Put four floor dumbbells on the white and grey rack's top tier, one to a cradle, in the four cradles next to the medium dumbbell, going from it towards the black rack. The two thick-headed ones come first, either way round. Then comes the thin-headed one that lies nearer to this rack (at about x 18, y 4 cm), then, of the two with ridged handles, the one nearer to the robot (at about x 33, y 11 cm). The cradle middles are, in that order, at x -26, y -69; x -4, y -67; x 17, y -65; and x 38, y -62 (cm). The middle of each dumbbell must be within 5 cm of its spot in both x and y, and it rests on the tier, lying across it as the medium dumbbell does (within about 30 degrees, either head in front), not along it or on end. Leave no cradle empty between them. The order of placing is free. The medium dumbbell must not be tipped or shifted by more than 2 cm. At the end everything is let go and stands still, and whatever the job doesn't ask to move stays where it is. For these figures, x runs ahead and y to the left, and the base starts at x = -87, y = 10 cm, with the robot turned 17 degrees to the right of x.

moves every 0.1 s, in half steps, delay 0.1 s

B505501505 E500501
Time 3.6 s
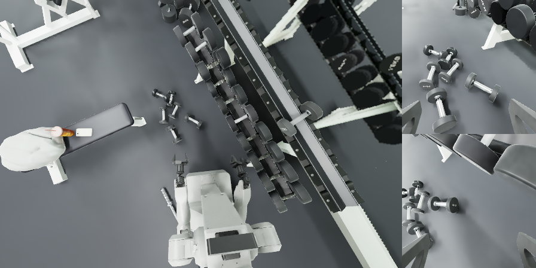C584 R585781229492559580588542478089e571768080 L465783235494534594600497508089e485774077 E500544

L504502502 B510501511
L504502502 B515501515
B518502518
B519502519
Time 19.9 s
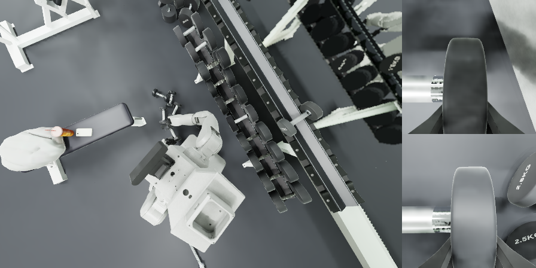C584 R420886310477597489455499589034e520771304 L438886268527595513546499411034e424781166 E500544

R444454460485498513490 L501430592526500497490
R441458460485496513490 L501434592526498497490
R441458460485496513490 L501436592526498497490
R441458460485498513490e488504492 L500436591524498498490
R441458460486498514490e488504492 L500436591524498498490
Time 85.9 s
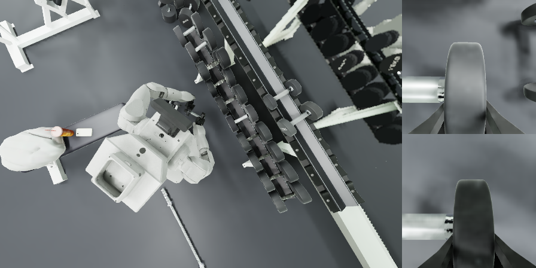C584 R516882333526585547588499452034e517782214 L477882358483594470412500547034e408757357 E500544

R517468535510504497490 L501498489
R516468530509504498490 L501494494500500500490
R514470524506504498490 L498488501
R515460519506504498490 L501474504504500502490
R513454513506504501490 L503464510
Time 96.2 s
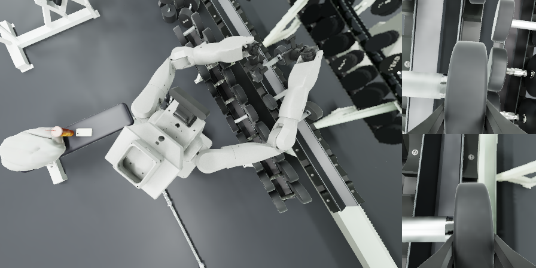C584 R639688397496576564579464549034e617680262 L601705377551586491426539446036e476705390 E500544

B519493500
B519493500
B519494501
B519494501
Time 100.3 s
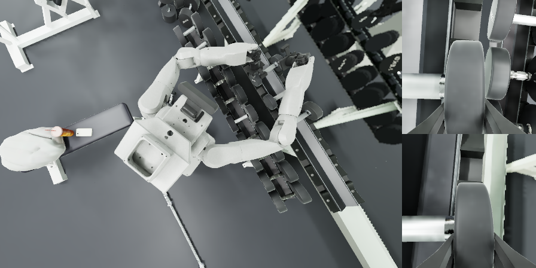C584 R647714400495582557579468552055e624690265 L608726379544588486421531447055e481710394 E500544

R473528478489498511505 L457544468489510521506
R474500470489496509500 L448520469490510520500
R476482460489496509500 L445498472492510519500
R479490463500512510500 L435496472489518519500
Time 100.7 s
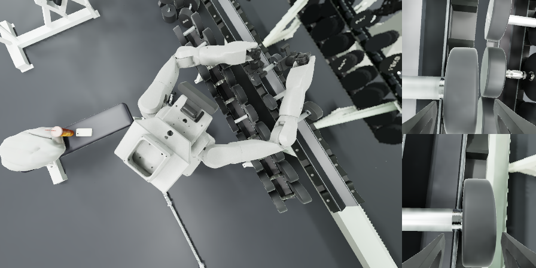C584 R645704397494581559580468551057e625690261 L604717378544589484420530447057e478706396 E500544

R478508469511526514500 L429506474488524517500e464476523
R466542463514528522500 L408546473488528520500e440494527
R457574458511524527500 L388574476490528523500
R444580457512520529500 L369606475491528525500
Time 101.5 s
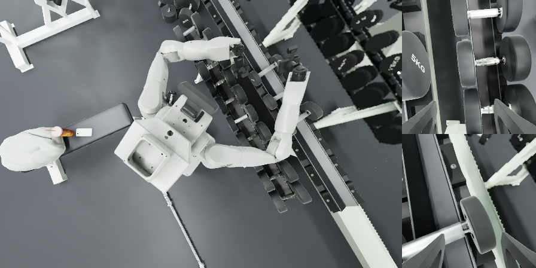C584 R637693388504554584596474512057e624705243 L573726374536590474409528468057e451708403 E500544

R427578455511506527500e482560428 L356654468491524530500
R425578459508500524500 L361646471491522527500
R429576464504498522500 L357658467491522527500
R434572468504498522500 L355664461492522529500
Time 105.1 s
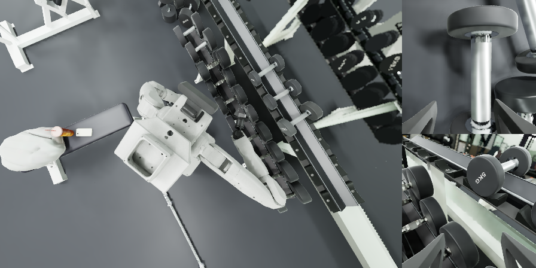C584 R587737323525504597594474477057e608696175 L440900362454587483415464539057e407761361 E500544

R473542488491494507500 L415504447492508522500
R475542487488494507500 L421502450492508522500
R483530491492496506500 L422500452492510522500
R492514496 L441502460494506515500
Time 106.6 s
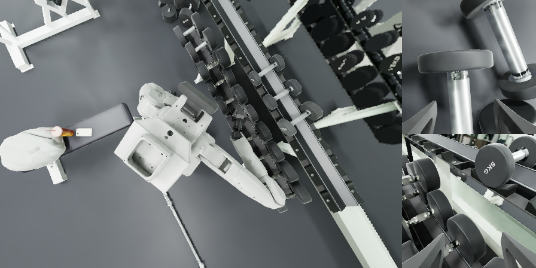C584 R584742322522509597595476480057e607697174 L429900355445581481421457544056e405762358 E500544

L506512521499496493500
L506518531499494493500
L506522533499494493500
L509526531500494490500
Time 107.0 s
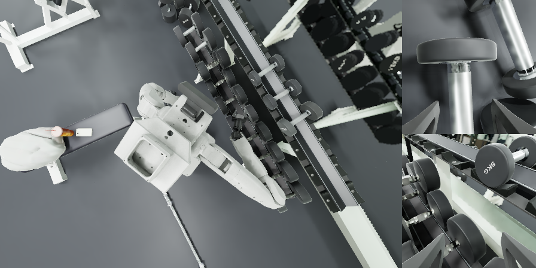C584 R584742322522509597595476480057e607697174 L430904360450584478417461541053e407763358 E500544

L506528523499496493500
L498528517499498496500
L496528508
L495528504
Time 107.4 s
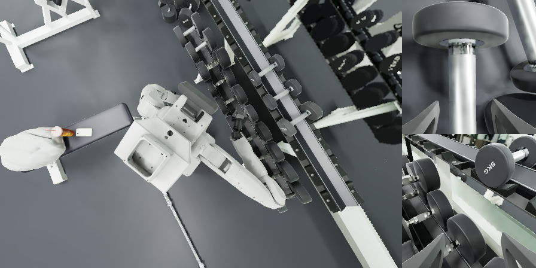C584 R584742322522509597595476480057e607697174 L430910364454586476415465539053e412766357 E500544

L496524501
L494522499
L496516498
L495512497
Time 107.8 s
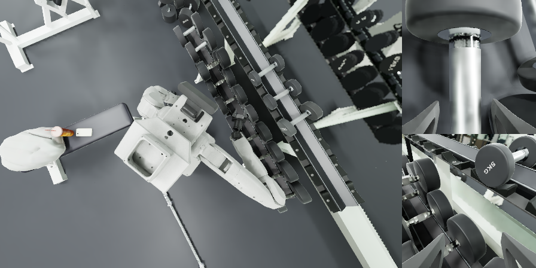C584 R584742322522509597595476480057e607697174 L429913365454586476415465539053e415768355 E500544

L498506497
L498502497
L498500497499500498460
L496500498499500498460
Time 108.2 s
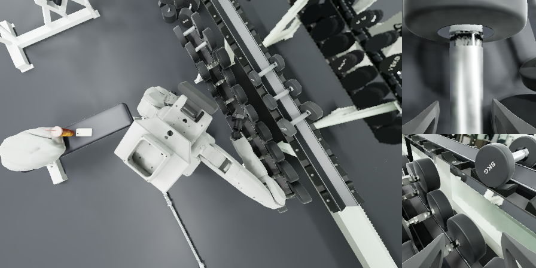C584 R584742322522509597595476480057e607697174 L430914365455586476414466539039e417768354 E500544

L494500499500500500462
L500500500502500499469
L500500500502500499468
L499500498500500500468
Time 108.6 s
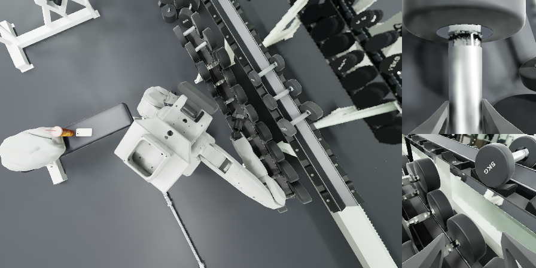C584 R584742322522509597595476480057e607697174 L429914365455586476414466539033e416768354 E500544

L495496504
L493494508500502503490
L491492512
L490490516499502506490
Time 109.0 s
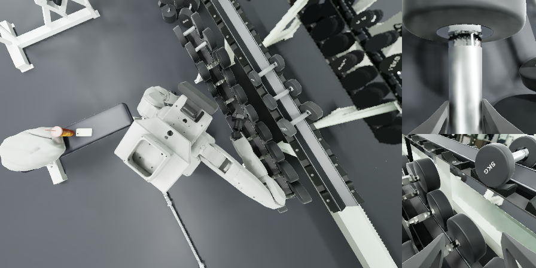C584 R584742322522509597595476480057e607697174 L429914365455586476414466539033e416768354 E500544

L487480515499502506490
L486468518499504508490
L484454518499504508490
L485442519499504508490
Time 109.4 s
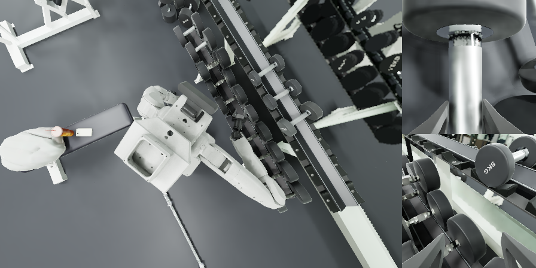C584 R584742322522509597595476480057e607697174 L429911363455586476415466540033e411765357 E500544

L488430527499502506490
L489424531502502506490
L487422533502502506490
L489426531502502506490
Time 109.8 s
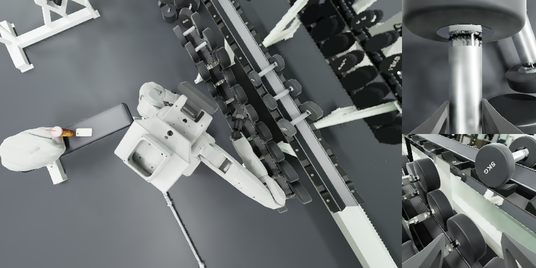C584 R584742322522509597595476480057e607697174 L429901363455586476415466540033e404760361 E500544

L491440527501502504490
L494452525501504504490
L497466522501502504490
L499476521499502506490
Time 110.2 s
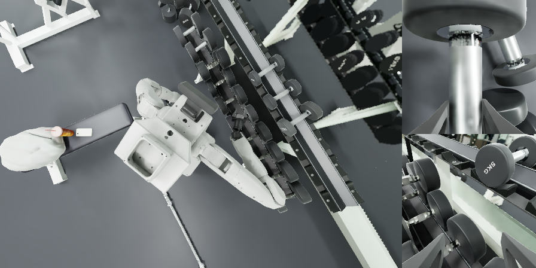C584 R584742322522509597595476480057e607697174 L428894364455586476415466539033e398755364 E500544

L500482520499502506490
L500482520499504506490
L499482521501504504490
L499482521501502504490
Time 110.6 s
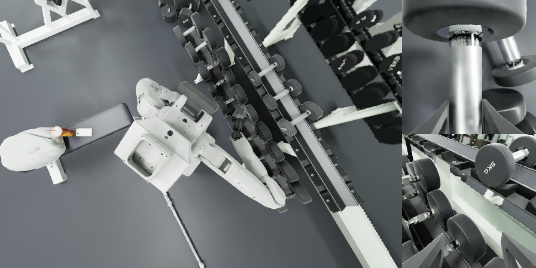C584 R584742322522509597595476480057e607697174 L428894364454586476415466540033e398755364 E500544

L499486518
L498488517
L497490512
L496492508
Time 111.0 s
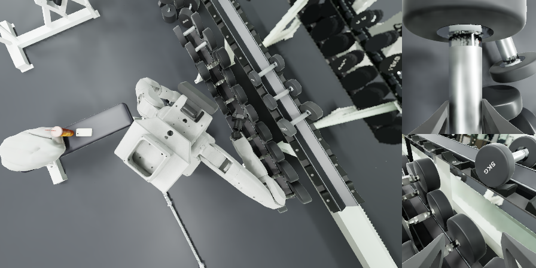C584 R584742322522509597595476480057e607697174 L428893366454585476415465540033e398754365 E500544

L499494506
L498496504
hold
hold
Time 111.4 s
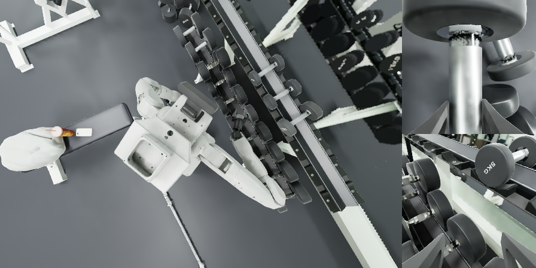C584 R584742322522509597595476480057e607697174 L428892366453585476415465540033e397753365 E500544

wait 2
L504484499500496500490
L508468497500490500490
L518438496500480500490
L524416499498472501490
L534388499494464502490
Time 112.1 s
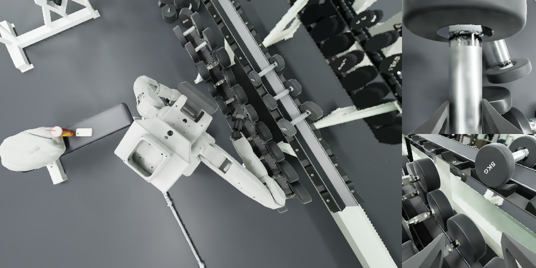C584 R584742322522509597595476480057e607697174 L432879365456584467411464527032e391747368 E500544

L544374501491460502490
L552368502488458501490
L559366504488456501490
L565366502488456501490
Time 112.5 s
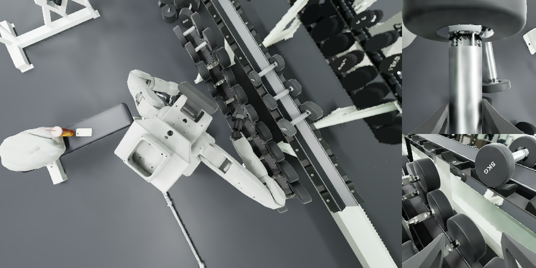C584 R584742322522509597595476480057e607697174 L442853365466579449407462503032e384737373 E500544

L568364500487456503490e469456512
L570364499486456501490e472460509
L573366496486456501490
L572368492484456502490
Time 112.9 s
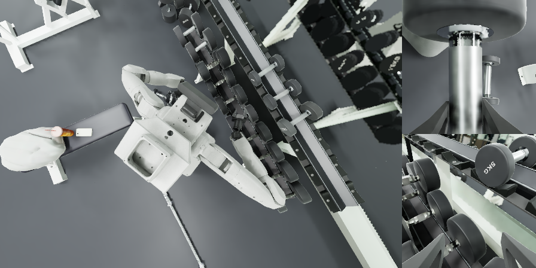C584 R584742322522509597595476480057e607697174 L453831367480576438410461481032e379729375 E500544

L573364493481458502490
L585360502484456499490
L593356509486456498490
L595354512485458497490
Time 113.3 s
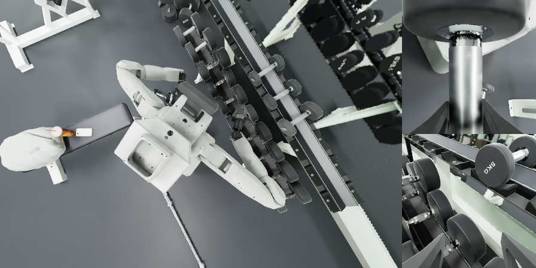C584 R584742322522509597595476480057e607697174 L465808368496570428419456461032e375721377 E500544

L596352509484458495490
L597356508485458497490
L599354509486458495490
L604354513487460493490
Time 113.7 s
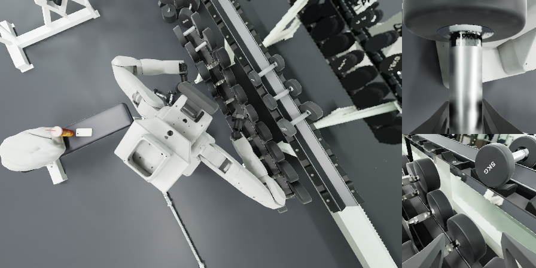C584 R584742322522509597595476480057e607697174 L482783373520566428436453439032e374714380 E500544

L605352514487462493490
L605356517488464491490
L606358516490464490490
L601368515491468492490
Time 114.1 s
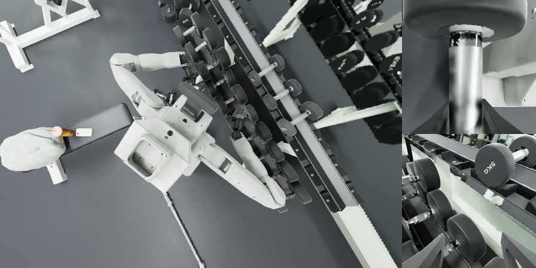C584 R584742322522509597595476480057e607697174 L499763380538566436455453424032e376713382 E500544

L598376512493474491490
L589388507493480488490
L583394506493482488490
L572402505493484488490
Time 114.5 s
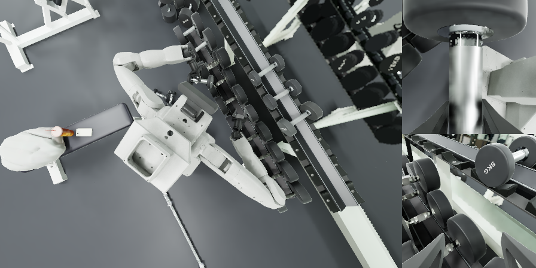C584 R584742322522509597595476480057e607697174 L511752384548567444467454417032e380714384 E500544

L568408506495486487490
L565412505496488485490
L564416504496490485490e534484527
L561416503496492485490e530466532
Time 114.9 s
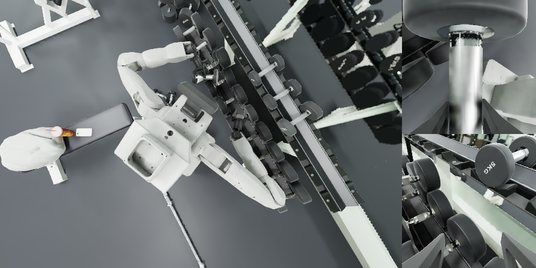C584 R584742322522509597595476480057e607697174 L520746387554568450476456414032e386715387 E500544

L560410509497490487490e530456535
L563402519501488484490e531456534
L568398525503488485490
L567398524503488485490
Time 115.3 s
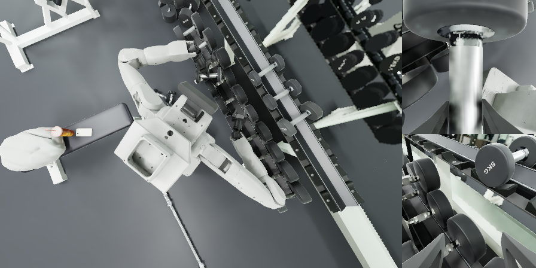C584 R584742322522509597595476480057e607697174 L527741391558569457484458411032e389710392 E500544

L568404518503488485490
L565408512500490487490
L564412511500490487490
L568410518503488488490
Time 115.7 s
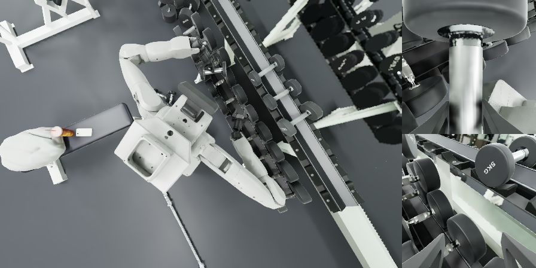C584 R584742322522509597595476480057e607697174 L535736395562569464492460409032e395706396 E500544

L570406524505488486490
L571404526507488487490
L572406525506486488490e551468526
L574406523506486488490e554464527
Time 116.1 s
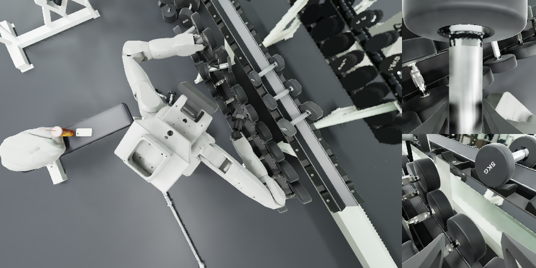C584 R584742322522509597595476480057e607697174 L543732400565571473501464407032e401704399 E500544

L577402527507486487490
L581396533512486486490
L585396535513484485490
L587396536513484485490e567452527
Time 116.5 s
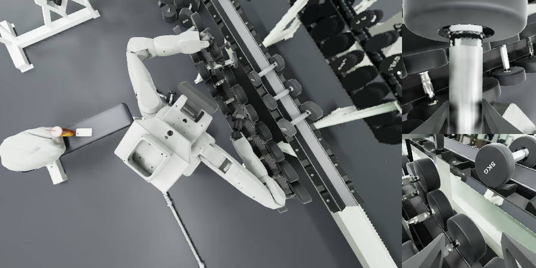C584 R584742322522509597595476480057e607697174 L554727407566573485512469406032e411700403 E500544

L588398538513484487490e568442525
L597392546516480485490e578438525
L610380559522476483490
L616370564524474479490
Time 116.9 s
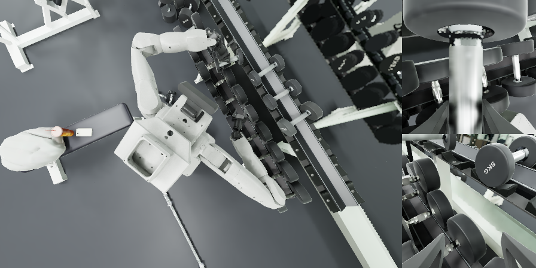C584 R584742322522509597595476480057e607697174 L566725414564576498524477406032e423695406 E500544

L612374559522476480490
L614386558523478484490e600436511
L616394561526476488490e607430508
L617392571530474489490e614430503
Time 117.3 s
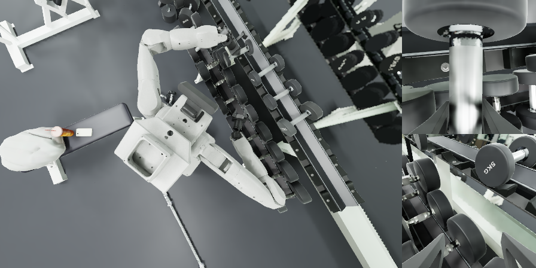C584 R584742322522509597595476480057e607697174 L581723423562577512535486407032e440690407 E500544

L620384576533474487490
L610378569530476484490
L594384561530478487490
L568396545524484489490e564444491
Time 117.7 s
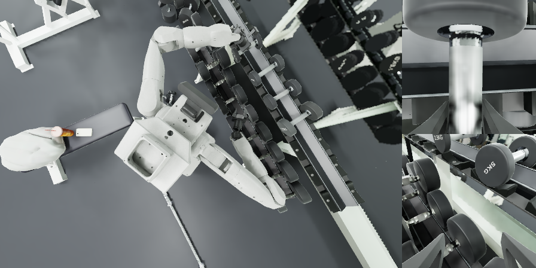C584 R584742322522509597595476480057e607697174 L597719433560575528546497411032e454685407 E500544

L552406538521488488490e545442493
L535404529519492488490
L525396529516492485490
L522390531518490484490
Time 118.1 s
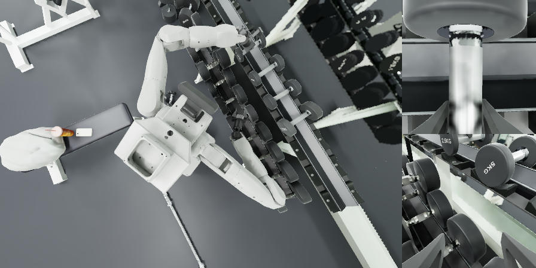C584 R584742322522509597595476480057e607697174 L600722432558576528545498411032e460682406 E500544

L519392534518490484490
L520394532516490485490
L520394532516490485490
L518408526515492486490
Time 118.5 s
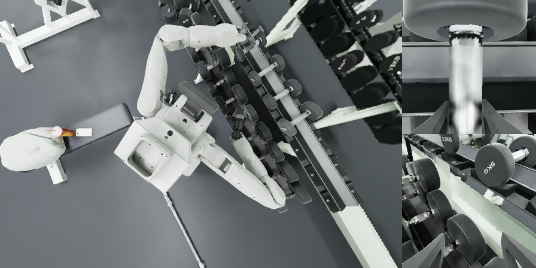C584 R584742322522509597595476480057e607697174 L600718434559575531547499412032e460681406 E500544

L515424519513494487490
L513440513511496491490
L510456510508496494490
L508468507505498496490
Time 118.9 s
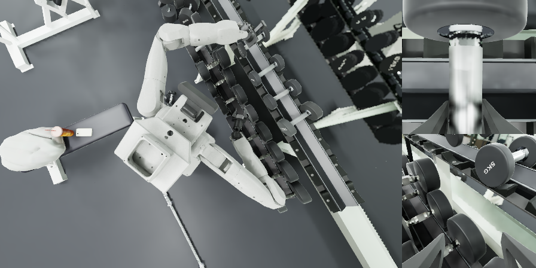C584 R584742322522509597595476480057e607697174 L601711436561571535548501413032e460680406 E500544

L505480503
L501490504
L498498504
L498500504
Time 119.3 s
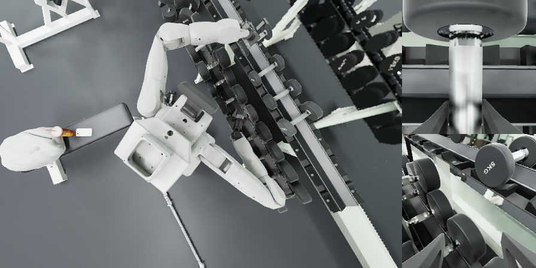C584 R584742322522509597595476480057e607697174 L603708436562570535548501413032e461679406 E500544

L498500504
L498508504
L498514504500500503490
L499526506497500505490
L501538507495502507490
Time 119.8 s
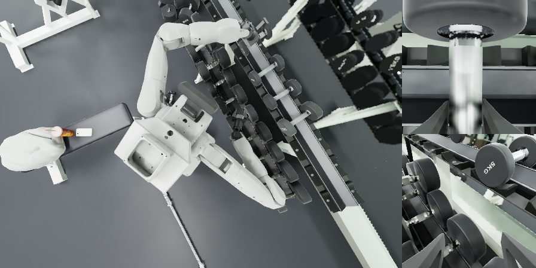C584 R584742322522509597595476480057e607697174 L602709438562570535549501413032e461679406 E500544

L502552506493502508490e509500498
L502564503493502508490e510504497
L504564499493502508490
L510554497494502505490
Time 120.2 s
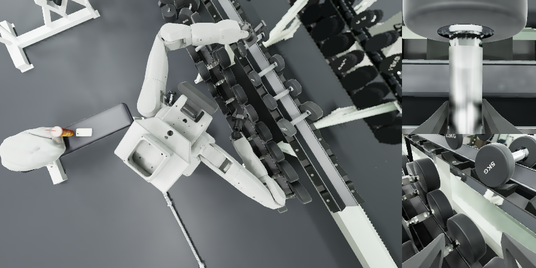C584 R584742322522509597595476480057e607697174 L602718439558574533549501413032e463680405 E500544

L514548499495502504490
L516550500
L512552499
L509550498
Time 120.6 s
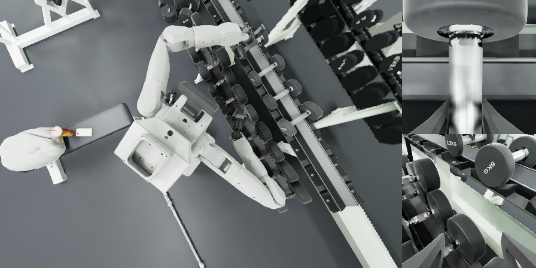C584 R584742322522509597595476480057e607697174 L605724440558574533548501412032e466682404 E500544

L500562490493502508490
L492572486492502509490
L484580482491504512490e502538496
L500500500500500500490 B500500500
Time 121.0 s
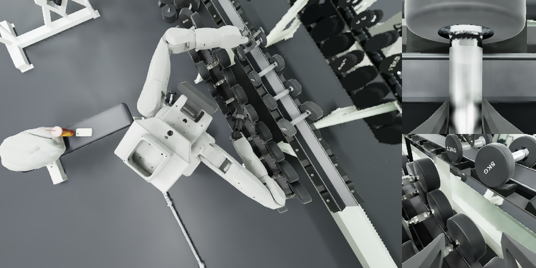C584 R584742322522509597595476480057e607697174 L605729440558575531547501412032e467685404 E500544

L500500500500500500490
L498508497
L500500497
L504490499
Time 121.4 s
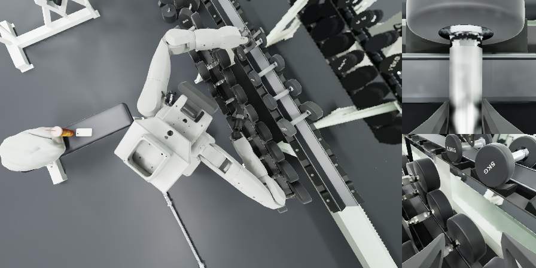C584 R584742322522509597595476480057e607697174 L605729441558575531547501412032e467686404 E500544

L506482501
L508474501
L512470499
L510468497
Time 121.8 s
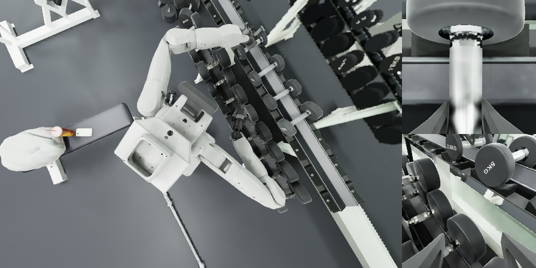C584 R584742322522509597595476480057e607697174 L606726442557576532548502412032e468685404 E500544

L512470496
L511472494
L513468497
L516462498
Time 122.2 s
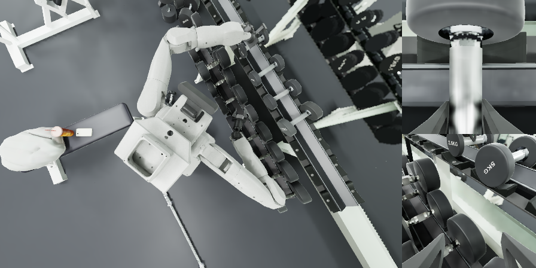C584 R584742322522509597595476480057e607697174 L607724443555577531547502412032e470683403 E500544

L517454499
L516458498
L514462499501500492490
L513468497499500493490
